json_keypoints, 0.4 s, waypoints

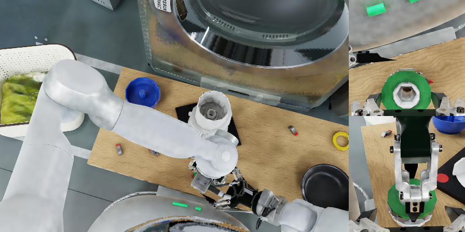R 290 -42 161, 22 79 -57, 96 -27 0, 96. L 297 -26 170, -1 0 -100, 28 96 -1, 70. Camera 105 22 1264, 31 8 -95, 26 -97 0
{"right": {"points": [263.3, -137.1, 229.8, 234.5, -26.5, 161.3, 346.0, -58.1, 161.3]}, "left": {"points": [297.6, -25.4, 290.4, 309.5, 17.1, 170.2, 284.5, -69.0, 170.7]}}

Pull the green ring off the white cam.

{"right": {"points": [267.1, -124.2, 219.2, 238.3, -13.8, 150.3, 350.1, -45.6, 150.6]}, "left": {"points": [297.6, -25.4, 290.5, 308.0, 12.3, 170.3, 286.0, -64.0, 170.7]}}
